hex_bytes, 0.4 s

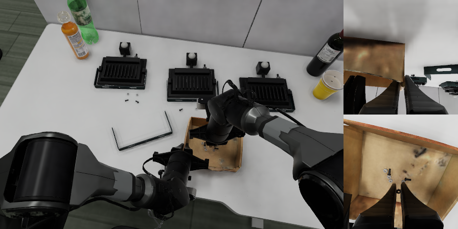R 119 653 244, 1 100 1, 100 -1 2, 6. L 36 655 225, 18 68 71, -98 8 17, 6. Camera 705, 0 89 45, 100 0 0

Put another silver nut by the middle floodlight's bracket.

7FE80180380380E7FBFFF800800800800800800F78
